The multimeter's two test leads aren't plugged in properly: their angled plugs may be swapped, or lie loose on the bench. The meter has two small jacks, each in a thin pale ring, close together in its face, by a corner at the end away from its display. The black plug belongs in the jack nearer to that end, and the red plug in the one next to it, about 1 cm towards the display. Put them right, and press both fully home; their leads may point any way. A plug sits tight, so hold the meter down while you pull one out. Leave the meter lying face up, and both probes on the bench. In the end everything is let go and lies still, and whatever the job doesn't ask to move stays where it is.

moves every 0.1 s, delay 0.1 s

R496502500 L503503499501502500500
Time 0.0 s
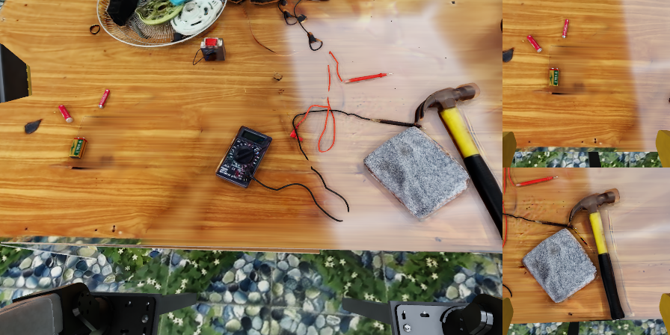C568 R593569303502588547600499497093 L414570307502590544600499499093

R492504500499498500500 L505506499502505500500
R484509500499496500495 L511512498504511501500
R476512500499495500495 L517512497508516501500
R469515500500493500491 L522511496512521501500
R465513500501493500494 L526510498514524500500
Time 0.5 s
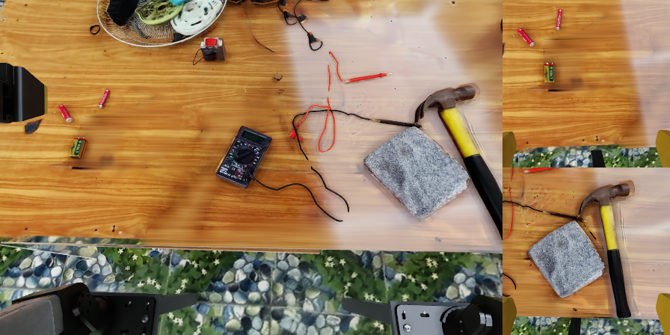C568 R585575303498591541600500506086 L417579305505590542599499490093

R475507501503496499500 L522504502513520500500
R475507502503497499494 L522505504513520499500
R473510503503496499494 L523506504513521498500
R475508503503497500500 L521506502511519498500
R473509503503496500493 L523505502512520498500
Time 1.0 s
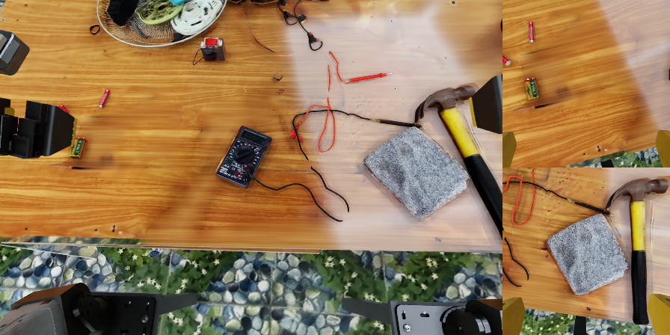C568 R572582302493592537598500518078 L423586303515587547595500469093

R471510504503496500493 L525506502513522497500
R475508503503496500500 L523506501511519497500
R472510503503496500494 L524506501512520497500
R471511504502496500494 L526506501513522496500
R475511504502497500500 L523505500512519496500
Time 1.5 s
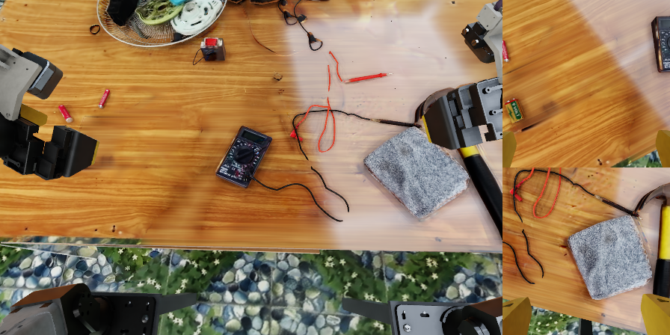C568 R560588301490593536596500527066 L429593303527583549587501450093

R471513505501496500494 L524505500512520495500
R470517507500496500494 L526505500512522495500
R473516506500496499500 L524504499511520495500
R470517506500496499493 L525505498511521495500
R469517506500495499494 L526506498512521494500
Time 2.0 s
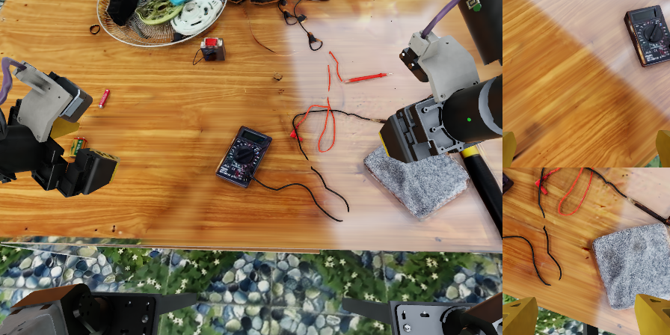C568 R548594300487594533593500537057 L435599302540579548575502434093

R472515506501496500500 L524505498511519494500
R471518506500496500494 L525506497511520493500
R469518505500495500494 L526506498511522492500
R471515505500496500500 L524505497510519493500
R469518505500495499493 L525508497509520492500
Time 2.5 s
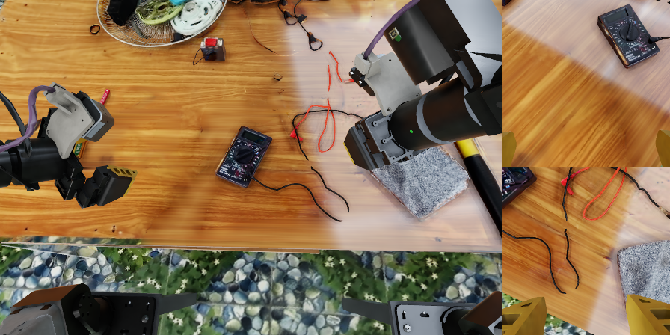C568 R536601300484595529588500547049 L442605300553573543560504420093

R467519505500495499493 L526510496508521492500
R471516505500495499500 L524509496507519492500
R469517505500495499494 L525510495507520491500
R467516506500494500494 L526510495507521490500
R469512506501495501500 L523509495506519491500
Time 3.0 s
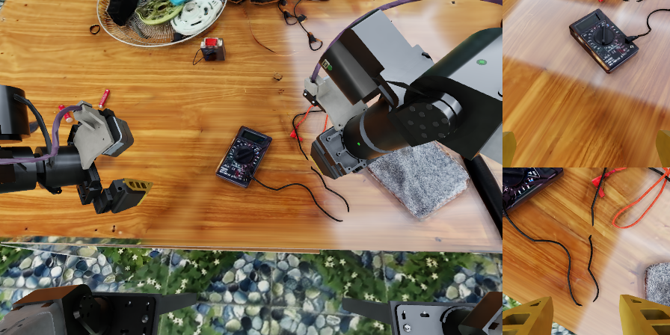C568 R525609300485596524583500555037 L448612299565568535544505410093

R465511507501494501494 L524510494506520491500
R461509508502494502494 L525510493506521490500
R464506508502495502500 L523508493505518490500
R463510507501494502495 L525511491504520489500
R462511507500493501500 L527512490505522488500
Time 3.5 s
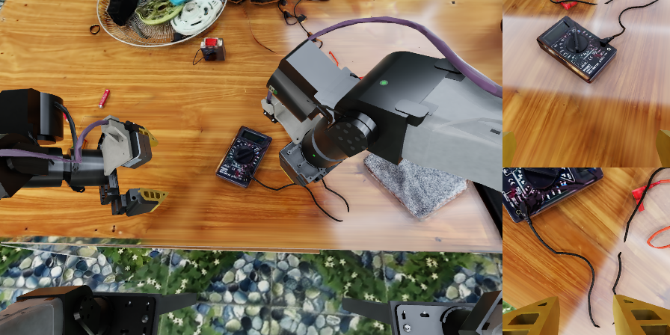C568 R513616299485597520578499563029 L454618298575562523525506403093

R459512507500493502500 L530517489504525487500
R459514505500492502500 L530517488503525486500
R464512503500493502500 L532512488503525486500
R469509504500493502500 L532505491504523486500
R475505504501494502500 L527497496505518487500
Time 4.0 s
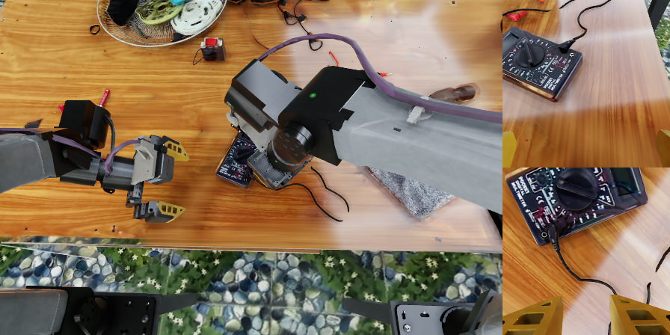C568 R501624300485597517573499569026 L464630294583555498496503400093

R479503503500495502500 L524493498504514488500
R482501502500496502500 L521493497502511489500
R484501502500496502500 L520493497501510490500
R486501501500496502500 L517493497499508490500
R487501501500497502500 L515492497499507491500
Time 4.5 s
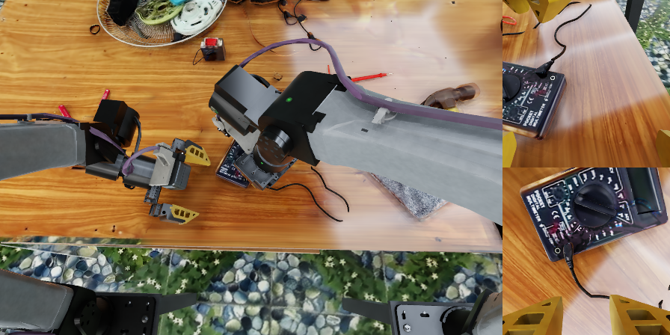C568 R498625301484597517571499571026 L471632293586550487481508402093

R487500501500497502500 L513491498498506492500
R486500501500497502500 L513492497498506492500
R486500502500497502500 L513492496497506493500
R486501502500497502500 L513493493495506493500
R488500501500497502500 L511492494495504494500
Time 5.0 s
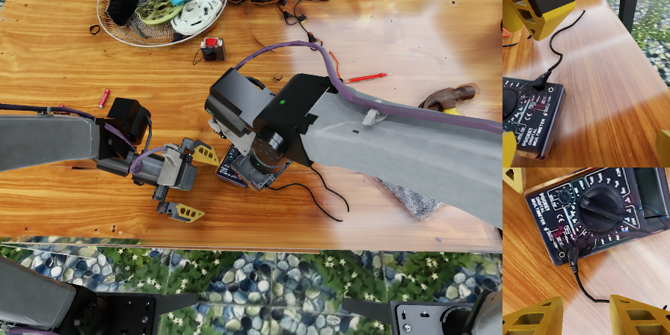C568 R496626301484597517570499572026 L474633294586548483475511404093

R489499501500497502500 L508491494494502494500
R490498501500497502500 L506490494494501495500
R490498501 L505490495494501495500
R490498501 L505490495494501495500
R490498501 L505491495494501495500
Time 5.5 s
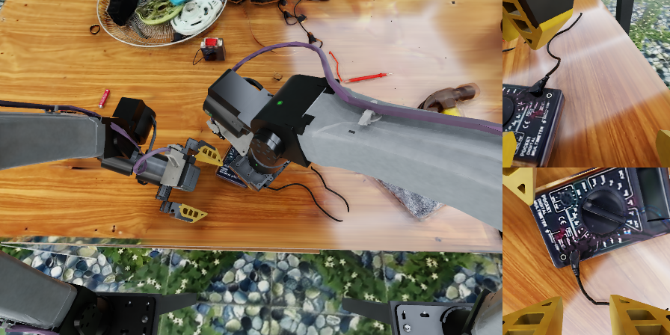C568 R495626301484597517569499572026 L475633294587546482473512404093

R493499500 L504492494494501496500
R496500499 L502495494495500498500
L501497496496500499500
L500498498
hold
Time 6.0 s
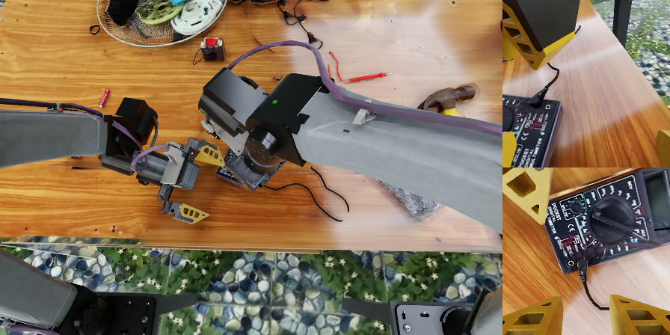C568 R494626301482597516568500574026 L476630292588542479473508404093

hold
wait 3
R500502501 L503503500
R499504501 L506505499501500500500
R498509502 L512508498
R497514502 L516512498503500499500
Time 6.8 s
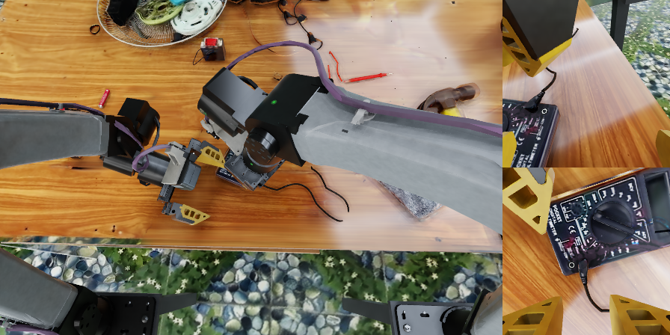C568 R493627301482597516568500574026 L478630292588542477472507404093

R496518502500499500500 L515516497
R497520501 L513516499503498499500
R499520499 L508516503502497499500
R502520497 L504516504502497499500
R505520496 L501516504502498501500
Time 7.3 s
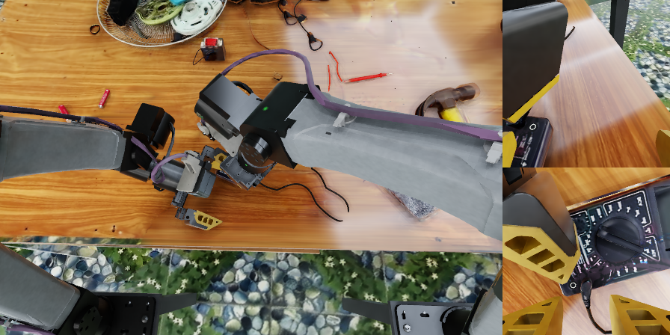C568 R490631303480596518567500574026 L483635290588542477471508404093

R506518496 L499515501502498502500
R506516496 L498514500502499503500
R506514495 L497514499502499504500
R507514495 L496516498502498505500
R507514495498500498500 L495516498502498506500
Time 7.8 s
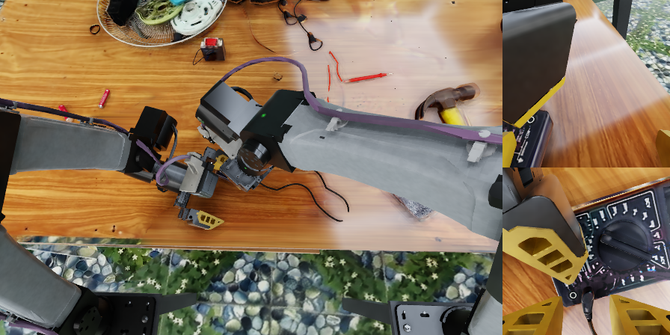C568 R490634303479596518567501574026 L483638291588542478472508404093

R508514494498500498500 L494516498502498507500
R508512494497500498500 L494516498501498507500
R508511494497500497500 L494516498501498507500
R507510495498500497500 L494516498501498507500
R508510495498500497500 L494516498501498507500
